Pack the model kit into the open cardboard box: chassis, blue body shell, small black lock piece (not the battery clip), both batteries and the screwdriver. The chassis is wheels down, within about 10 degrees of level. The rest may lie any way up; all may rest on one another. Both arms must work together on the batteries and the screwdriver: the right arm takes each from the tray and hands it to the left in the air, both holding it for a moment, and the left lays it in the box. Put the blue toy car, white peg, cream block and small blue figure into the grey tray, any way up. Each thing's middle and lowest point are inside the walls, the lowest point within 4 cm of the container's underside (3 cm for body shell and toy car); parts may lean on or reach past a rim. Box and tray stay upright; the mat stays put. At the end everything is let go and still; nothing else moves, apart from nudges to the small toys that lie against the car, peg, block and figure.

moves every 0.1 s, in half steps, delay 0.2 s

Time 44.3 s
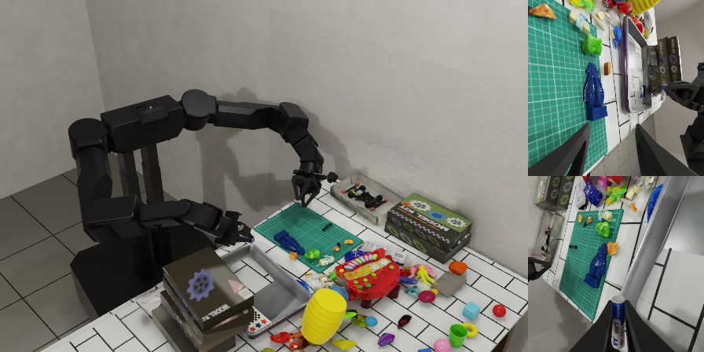C534 R492777568572566522465561429012e381752567 L531780616474545414454416470044e525755732

R519492537531502475500 L420488461468506527500
R519492537531502475500 L424482466467506528500
R523494537532504473500 L426488463468504529500e450620459
R525494546532502473500 L425490461468504529500
R524496543530502477500e522584539 L432482454467504528500
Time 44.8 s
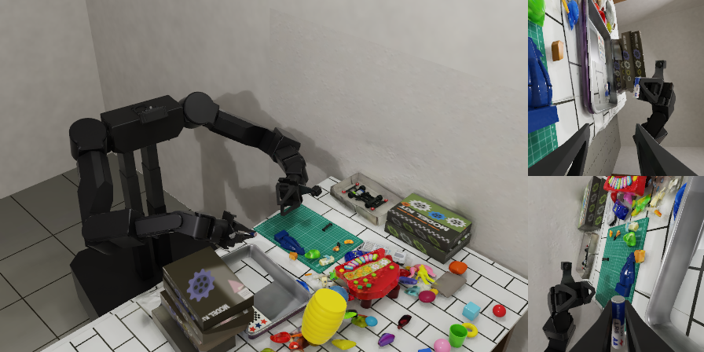C534 R494773571587539530478585452012e377769569 L513780606463512408477403496044e518783726

R523496537526502479500e524580543 L441480455469504528500e431604434
R518496531517498485500 L454482450471502529500e418606421
R508502520508496496500 L466484451473500530500
R504498508 L487494462484500520500
R504500508 L503496471493498510500e453540452
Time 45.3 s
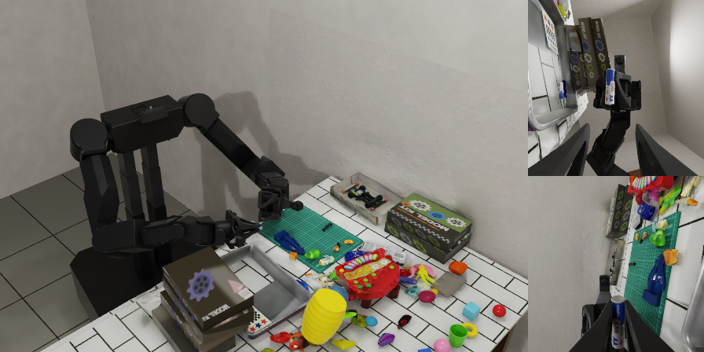C534 R498772577593519532492595469012e380783576 L498775596461481410497402521044e504806712

R506500509e511516512 L505492472497496505500e454536450
R506500509e513518513 L496482471493496507500
R507502512 L497490479
R503512509 L503490481e470518463
R499508504 L502490482e461524457
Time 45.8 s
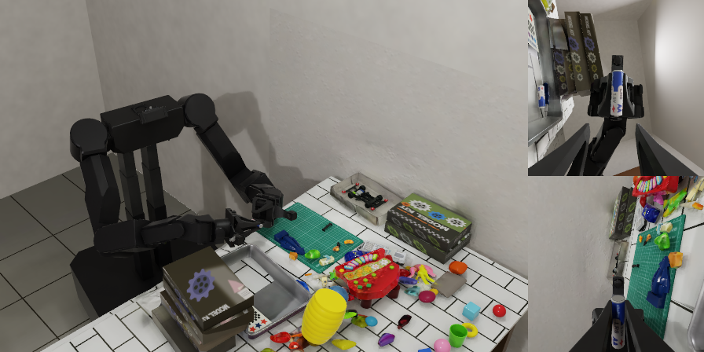C534 R498770577593517532494595469012e381784577 L492774588462471412507405529044e494815701

R501504503 L499480483493498510500
L501488484
L507488486
L509490489498498499495e479508474
L506494492498498499495e478510478
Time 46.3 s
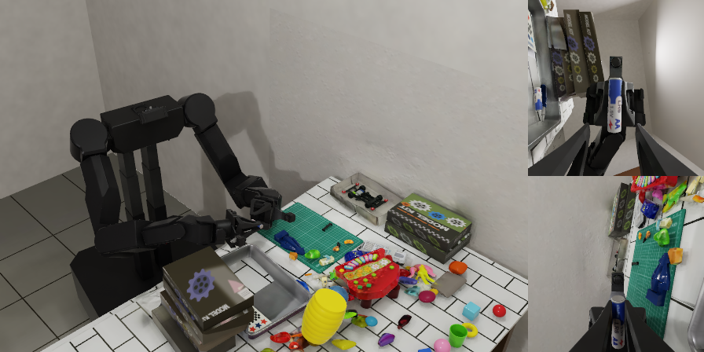C534 R498772578593517534493595470012e381785577 L491773584462471412507404528044e488818695

L506488494496498507495
L507496497
L508496498
L508496498
L507496500
